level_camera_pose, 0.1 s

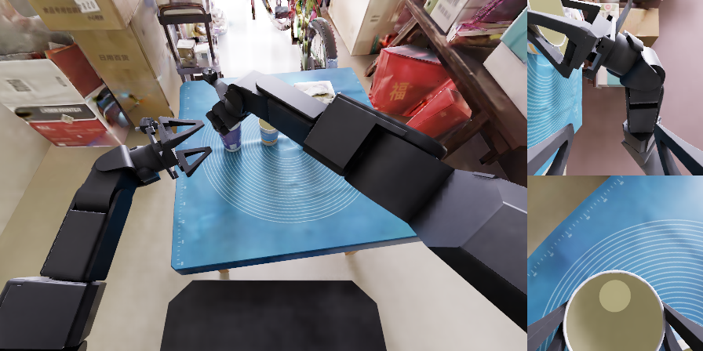R -100 477 457, -39 86 33, 64 0 77, 80. L -128 383 312, 87 1 49, 1 -100 1, 81. Base. Camera 588, 0 86 50, 100 0 0
R475619364461586533564500577080 L468596328587501549501400501081 B500500500

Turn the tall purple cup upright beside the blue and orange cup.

R476619365462586533565500576078 L468596328587501549501400501082
